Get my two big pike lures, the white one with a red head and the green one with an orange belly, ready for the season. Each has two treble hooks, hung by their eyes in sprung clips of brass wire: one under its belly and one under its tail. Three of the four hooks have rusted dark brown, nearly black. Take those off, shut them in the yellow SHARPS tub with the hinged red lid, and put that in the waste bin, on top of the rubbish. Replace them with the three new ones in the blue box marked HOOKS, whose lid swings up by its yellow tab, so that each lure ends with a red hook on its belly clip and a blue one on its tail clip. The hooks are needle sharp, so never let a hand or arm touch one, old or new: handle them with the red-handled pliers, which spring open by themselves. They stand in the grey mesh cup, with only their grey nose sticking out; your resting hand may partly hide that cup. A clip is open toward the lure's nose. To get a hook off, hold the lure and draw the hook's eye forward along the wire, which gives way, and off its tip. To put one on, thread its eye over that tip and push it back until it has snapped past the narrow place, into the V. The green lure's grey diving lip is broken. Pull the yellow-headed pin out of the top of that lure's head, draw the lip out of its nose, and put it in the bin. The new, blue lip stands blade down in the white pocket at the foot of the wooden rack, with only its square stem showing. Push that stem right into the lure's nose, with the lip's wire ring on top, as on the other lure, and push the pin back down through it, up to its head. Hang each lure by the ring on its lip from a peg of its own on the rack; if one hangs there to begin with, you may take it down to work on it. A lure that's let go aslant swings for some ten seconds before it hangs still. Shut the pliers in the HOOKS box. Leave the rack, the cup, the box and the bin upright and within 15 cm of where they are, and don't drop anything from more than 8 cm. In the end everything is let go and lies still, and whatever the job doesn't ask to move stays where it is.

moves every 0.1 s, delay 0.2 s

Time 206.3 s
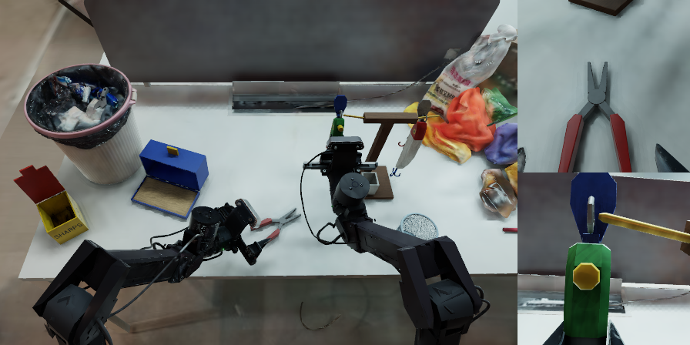C556 R547670393502494600600500498024 L501707349574546548555499417081

hold
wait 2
R502500500 L507509505
R504499499 L513519509501501499500
R504499499 L510517507
R506498499 L507514505
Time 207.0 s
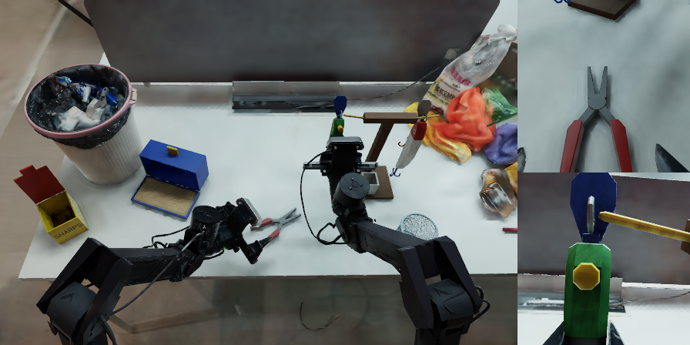C556 R547670392501494600600500499024 L503710351575545548554499416081

R507498500 L508512506
R506498500 L506511504
R508499500 L504512502
R509500500 L503510503
R508499500 L502510502
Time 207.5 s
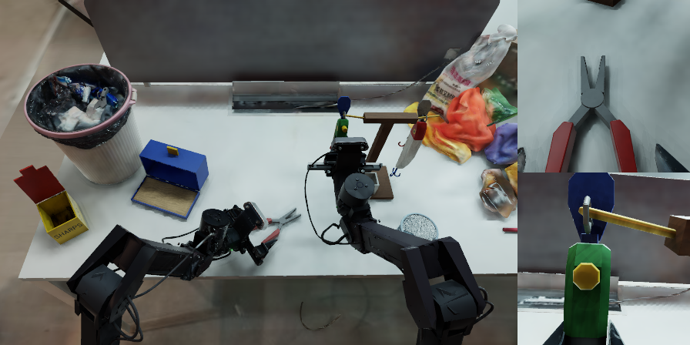C556 R550671392502494600600499498024 L506716352576544548554499416081

R508499500 L501505501
R507499500
R507500500
R507500500
R506501500
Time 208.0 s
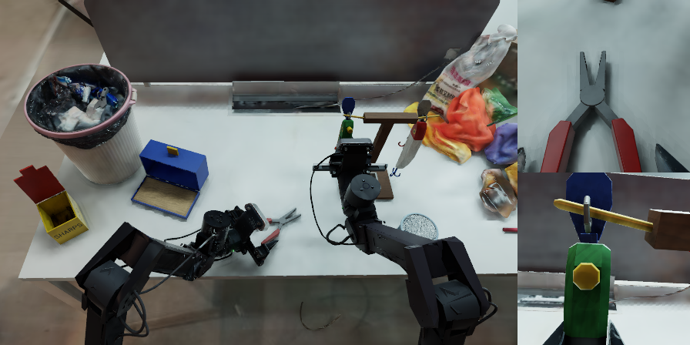C556 R554671392502494600600499498024 L506718353576544548553499415081

R506503500
R505502500
R503502500 L500501500500500500465
L500501500501500500465
L500501500501500500477
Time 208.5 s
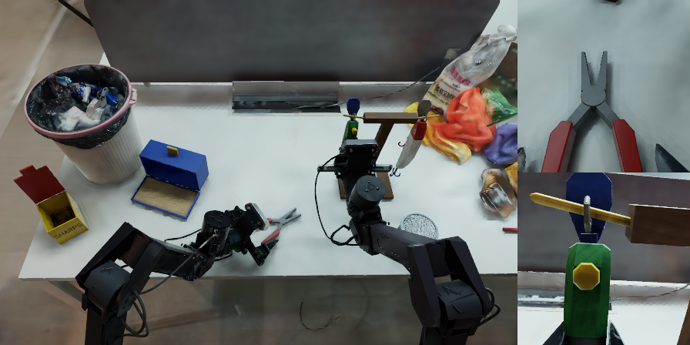C556 R556672392502494600600499498024 L506718353576544548554499416070

L500501500500500500494
hold
hold
hold
L500501499500500500507
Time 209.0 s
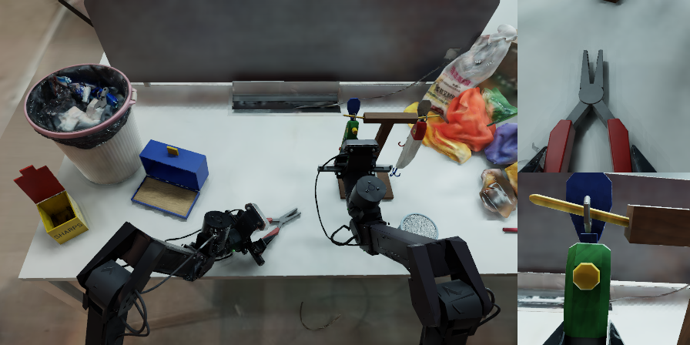C556 R556672392502493600600500498024 L506718353576544549554499416051

hold
hold
hold
R500500501500500500522 L498488499500499500500
R500500501500500500522 L496474499500497500500
R500500500500500500518 L484472500500483500500
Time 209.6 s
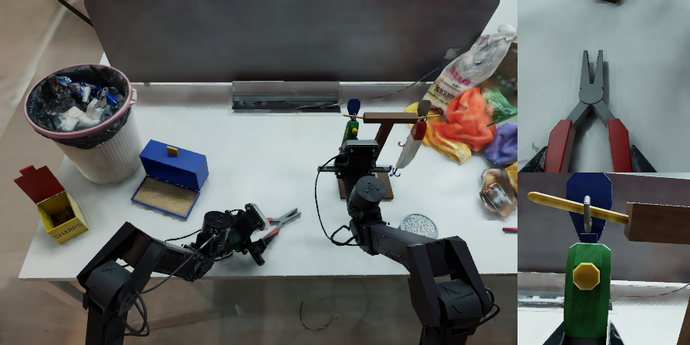C556 R556672392502493600600500498026 L506718353575544549554499416051

R500502500 L473477502501471499500
R500504489 L461487501500461499500
R500505477 L455485502501456498500
R500502467 L448480499502454497500
R500497464 L444479495502454497500
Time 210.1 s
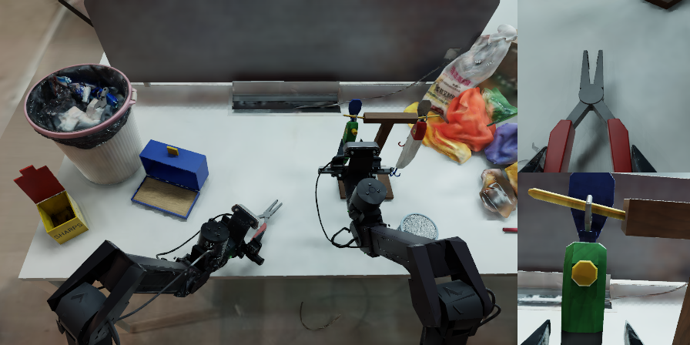C556 R557674388502495600600500498044 L493710351547546575584501446051

R501498461 L437482490501454498500
R502500458 L433484486501453499500
R501501456 L434488495500453499500
R501501455 L438491505500453499500
R501499472 L448495524501454499500
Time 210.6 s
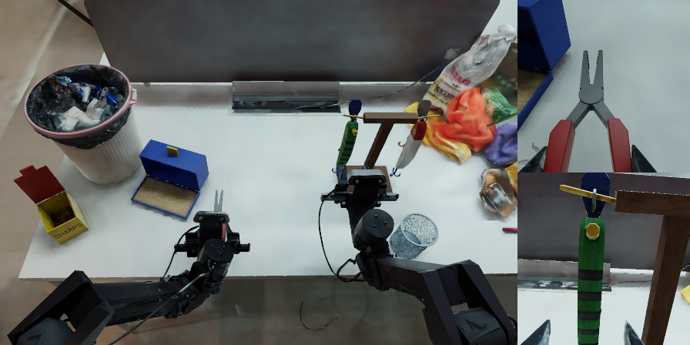C556 R556674369501494600600500499044 L467702348488543589599500513051

R502498489 L453502536500453501500
R501499499 L459506547499454501500
R501501499 L460507550499454501500
L471503527500470502500
L482499500500487504500
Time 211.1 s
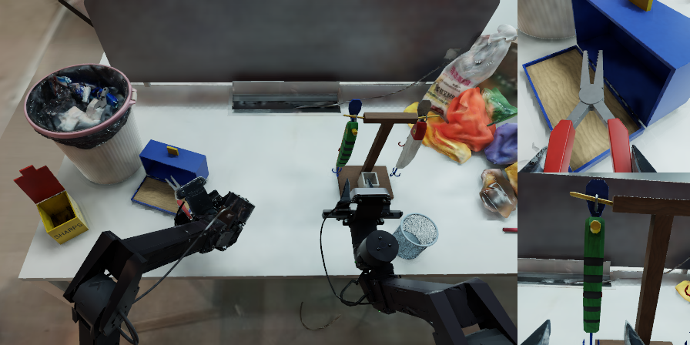C556 R556674362501492600600501499044 L451703371434545560566497575051

L494492493500497505500
L499491498501499504500
L495491499501499504500
L495493499501499504500
L496495499500499503500
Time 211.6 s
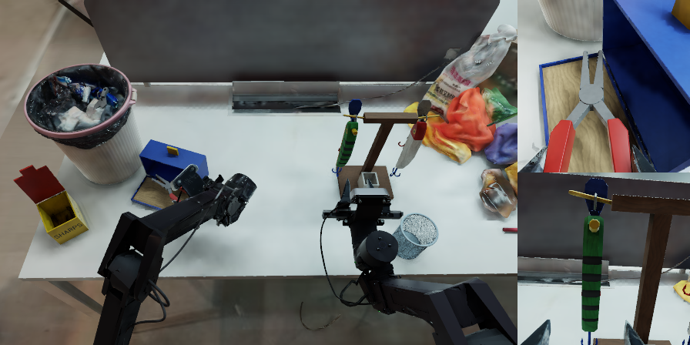C556 R556674362502493600600500498044 L447704372427545552557498582051

L498496499
L499498500
hold
hold
hold
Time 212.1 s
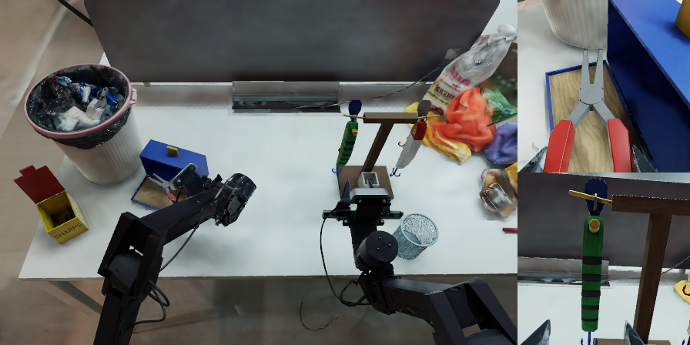C556 R556674362502493600600500498044 L446703371426543551556500583051

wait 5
L494508505501496500500
L490515508501493500500
L490517507500493500500
L491514504500494500500
L494511504501496499500
L497510503500497499500
L497509503
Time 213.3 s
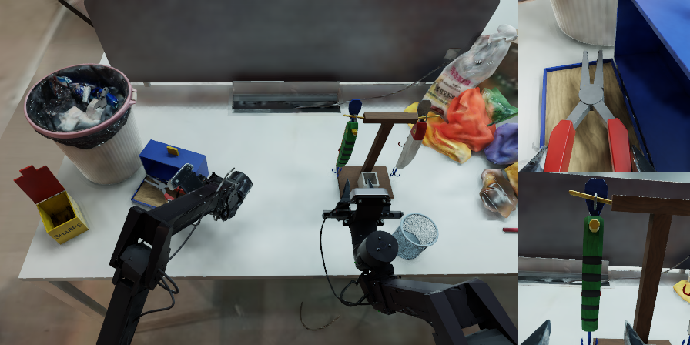C556 R556674362502493600600500498044 L442710375421542545549499587051

L498506501
L499506500500499500500
L500507501
L500509500
L499508500
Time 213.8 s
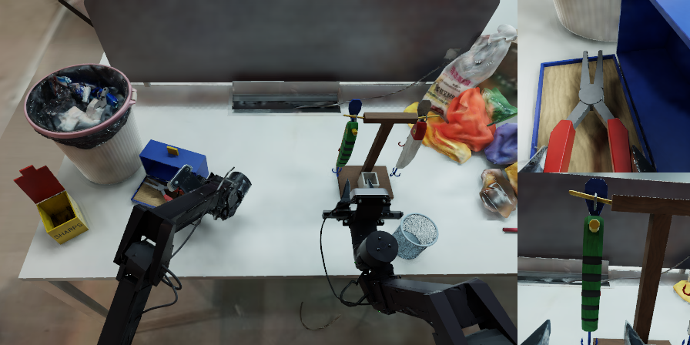C556 R556674362502493600600500498044 L441713376420542543546499589051

L499506500
L499504500
L500502500
L500502500500500500514
L500501500500500500514
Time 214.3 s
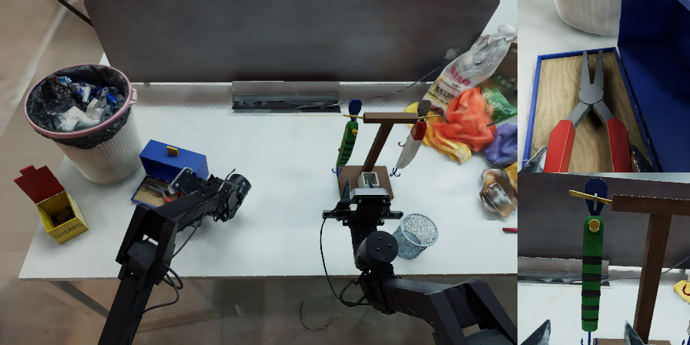C556 R556674362502493600600500498044 L441715376420542543546498589051

L500501500500500500508
hold
hold
hold
hold
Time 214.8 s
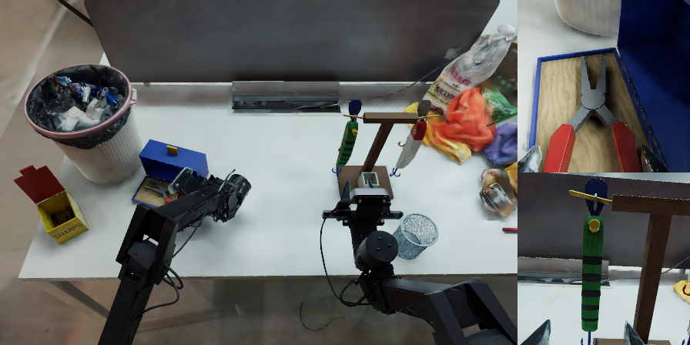C556 R556674362502493600600500498044 L441715376420542543546498589063

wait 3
L504490497499501499500
L508478494499502499500
L516467487499511499500
L522461483499518499500
L520455502494529495460
L513451522487536493460
L503450544481543491460
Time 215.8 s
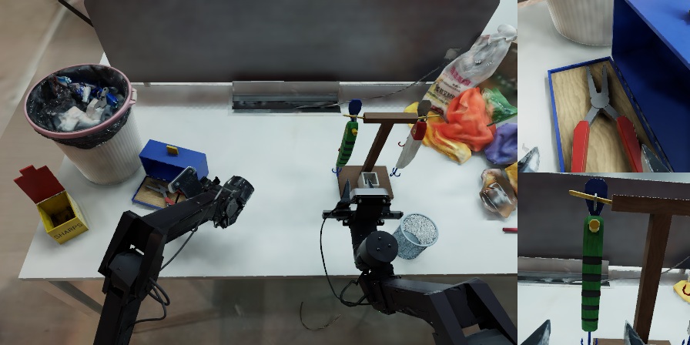C556 R556674362502493600600500498044 L447703370431546556563501577052

L497453554478548492475
L495468559475552492487
L494477560474553491500
L498501546478543493500
L501522527482533495500
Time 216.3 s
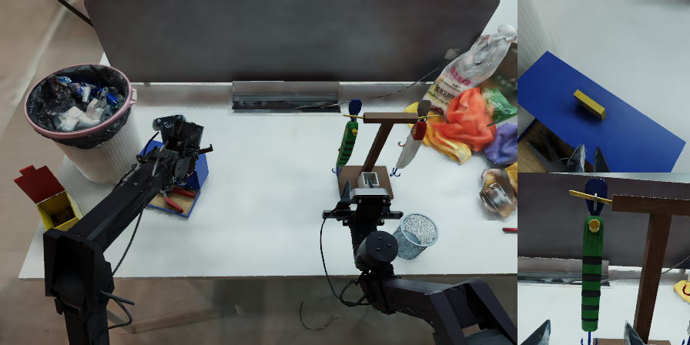C556 R556674362502493600600500498044 L444681398484573566598504520005

L507529507489519498500
L510526496496511498500
L502509483501504499500
L496500469499502498500
L493499458497502498500
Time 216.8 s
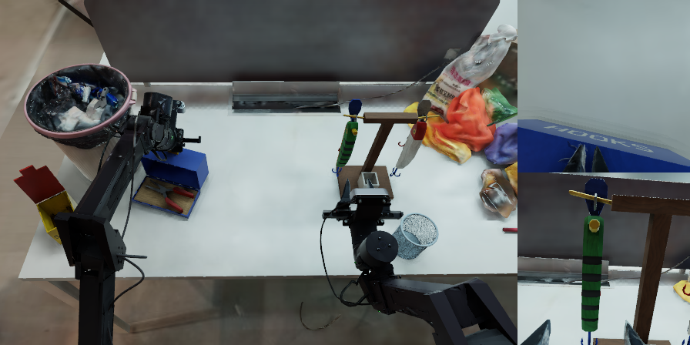C556 R556674362502493600600500498044 L442690404502581558600502493005

L493500456496502498500
L492505456496502498500
L492504460
L491507463
L492509466502502499500
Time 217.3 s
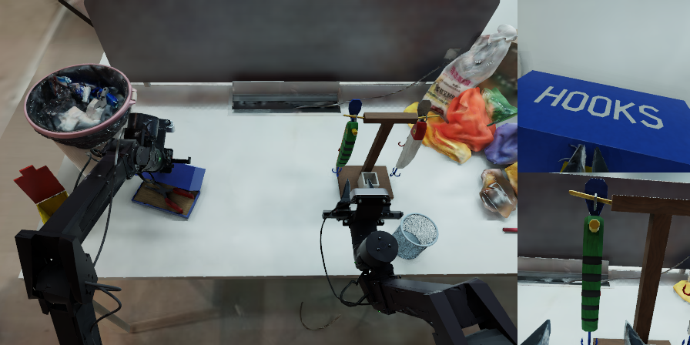C556 R556674362502493600600500498044 L436691384502584554600502493005

L493512471503502498500
L494514476504502498500
L497513484504502498500
L499511489504502498500
L500509494505502498500
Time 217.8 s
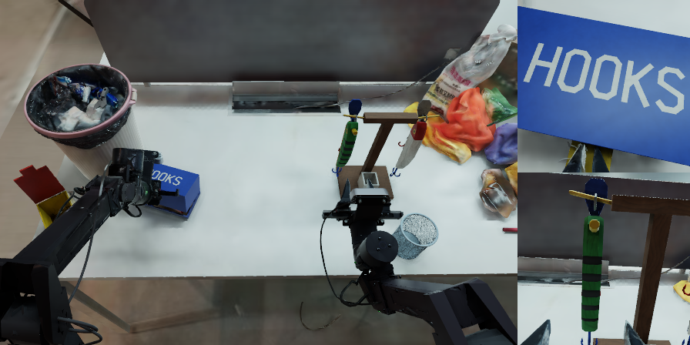C556 R556674362502493600600500498044 L430701367502585552600502493005

L501510496505502498500
L501510498504502499500
L502509499503502499500
L502508498
L502507496
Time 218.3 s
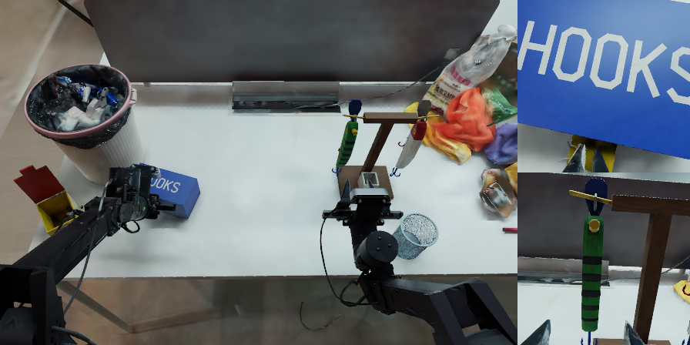C556 R556674362502493600600500498044 L429706365503582557600502492005

L502507495
L502508495
L502508495
L502507495
L502507495
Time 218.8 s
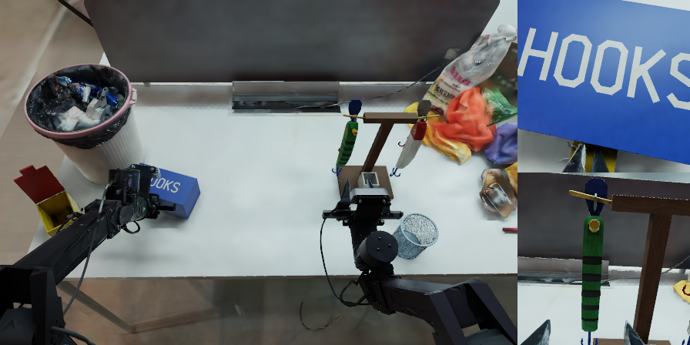C556 R556674362502493600600500498044 L429706365504581558600501492005

L502507495
L495492486497500499500
L488477478496499498500
L468465485499494499500
L453456502505491499500
L444455511507490500500
L444456510506491500500
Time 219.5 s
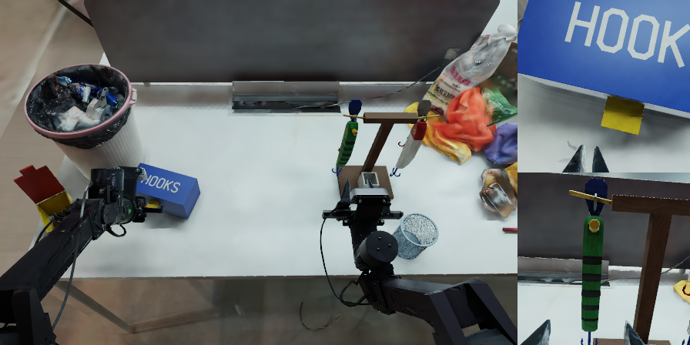C556 R556674362502493600600500498044 L417697360499583555600501500005

L446456510506494500500
L446458511505495500500
L445460511504495500500
L446460511504495500500
L444469514505493500500
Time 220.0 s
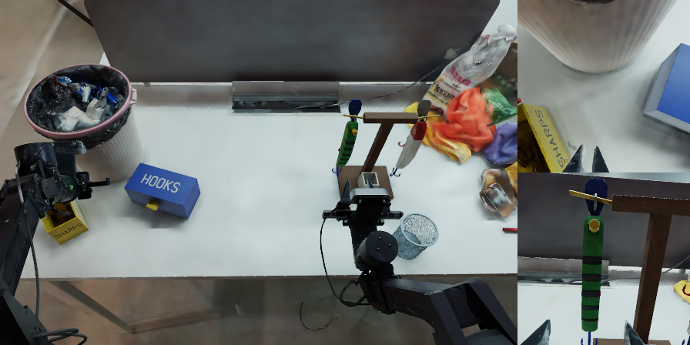C556 R556674362502493600600500498044 L389679366490580560599501515005

L442478517506492500500
L447494519506492500500
L453503519507492500500
L471513516506495501500
L486518513506498501500
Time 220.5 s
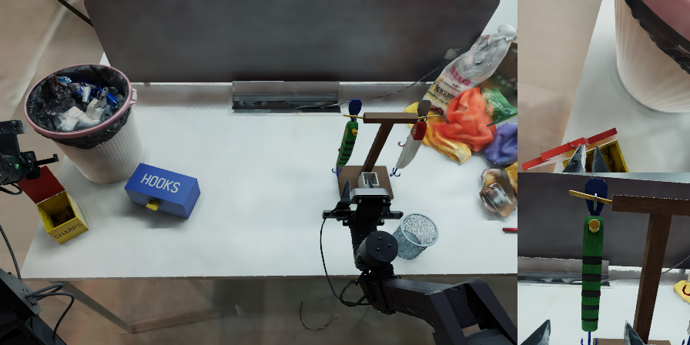C556 R556674362502493600600500498044 L362675372480577561595501530005

L502510500505499501500
L511502490505500501500
L518490480505500502500
L520483478506501503500
L521489476505501502500
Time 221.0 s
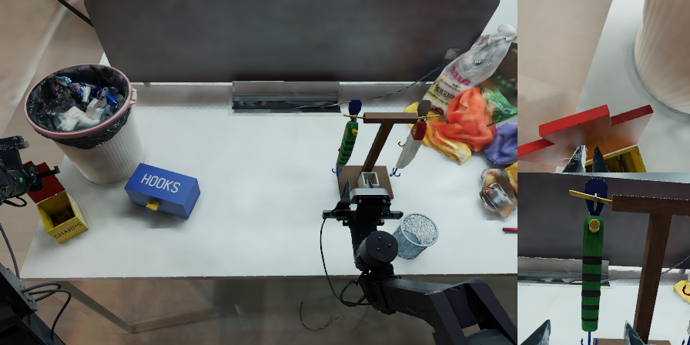C556 R556674362502493600600500498044 L362684368479577560594500533005

L521496475504501502500
L520503477504500502500
L519507479505500502500
L516513483505500502500
L514517485505501502500
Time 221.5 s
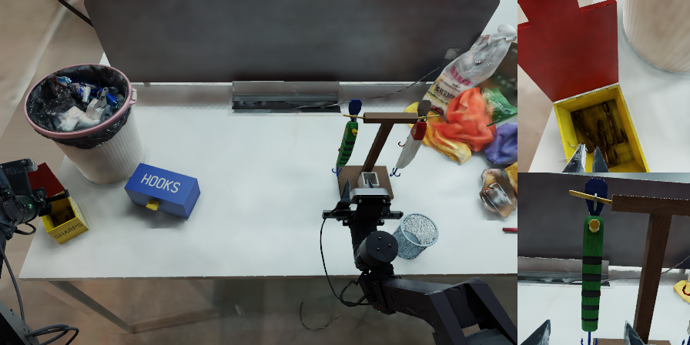C556 R556674362502493600600500498044 L372687353478576561594500533005

L509515492505501502500
L506512497505501502500
L503510501505501502500
L502511502505501502500
L501509504505500501500
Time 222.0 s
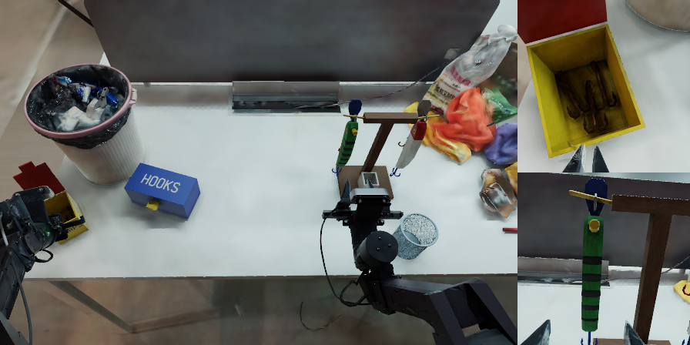C556 R556674362502493600600500498044 L377699345478576561594500533005

L500508506504501501500
L500501506504501501500
L500495506504501501500
L499492507504501501500
L500492507504501501500
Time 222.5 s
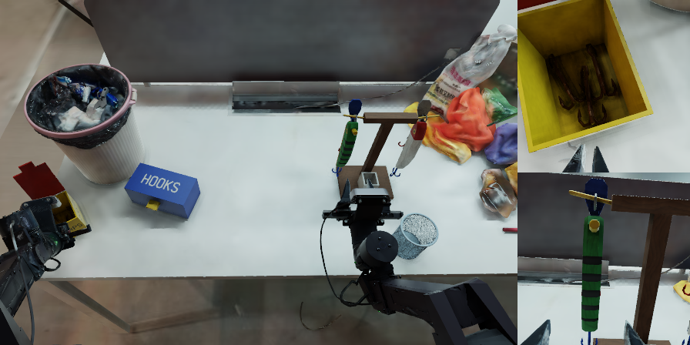C556 R556674362502493600600500498044 L377705344478576562594500533005

L500492507504501501500
L500492506503501501500
L500494505
L500495504
L500496502
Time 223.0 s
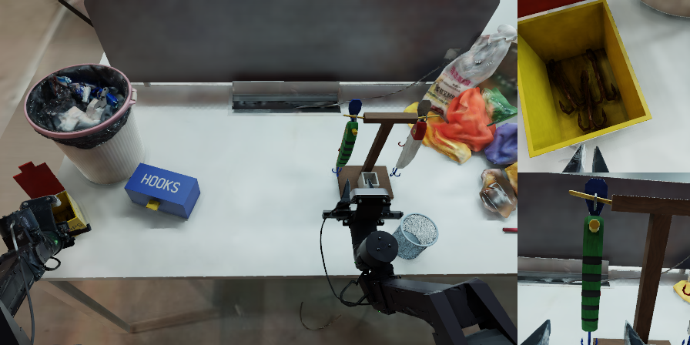C556 R556674362502493600600500498044 L377704345478574563594500533005

L500498501
hold
hold
hold
L503486496501500500500
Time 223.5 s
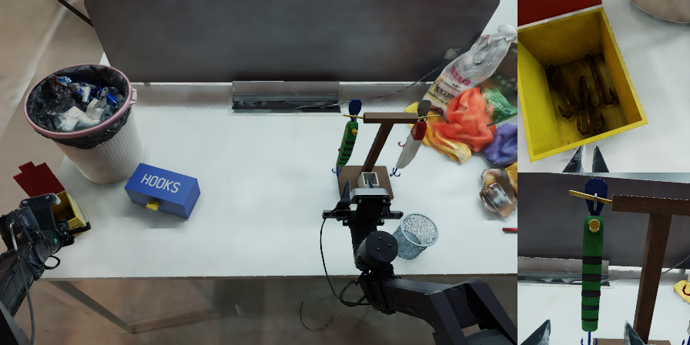C556 R556674362502493600600500498044 L377703346478574564595500533005

L506473493502499501500
L509478486510492505540
L509493480516485509540
L502511491521480511540
L492513509525477513540
L490505512519484510540
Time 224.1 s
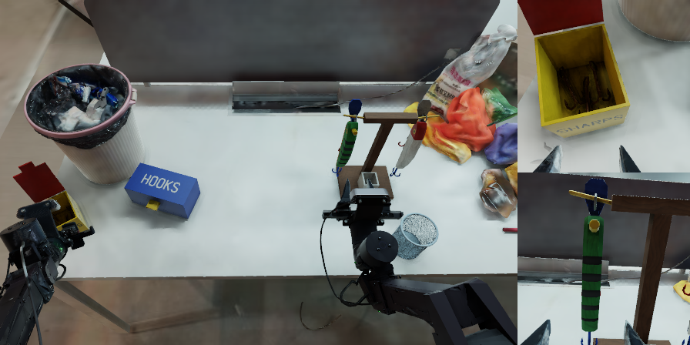C556 R556674362502493600600500498044 L382698340463559572590502544048

L491495505511491505525
L493492501505496502509
L497500498
L498502497
L498503497
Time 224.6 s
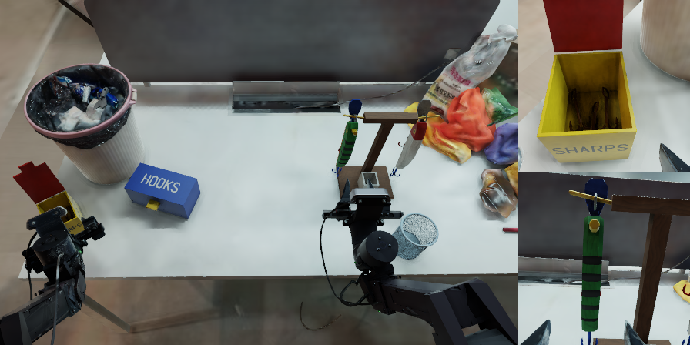C556 R556674362502493600600500498044 L380699345451543575583499555087

L498502498
L499502498
hold
hold
hold
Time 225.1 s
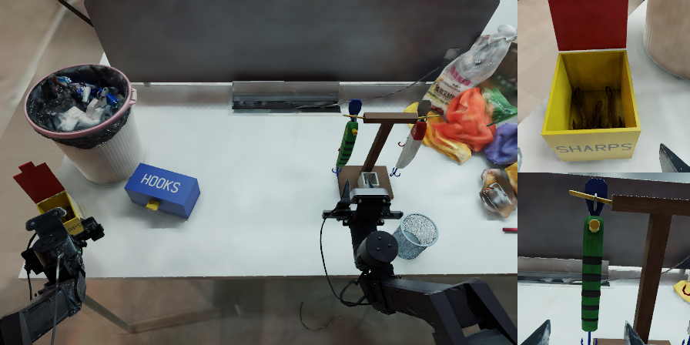C556 R556674362502493600600500498044 L380700344449544574583500556087

hold
L494477512489509495460
L488455524478518490460
L479448534475522488460
L476466532474521487460
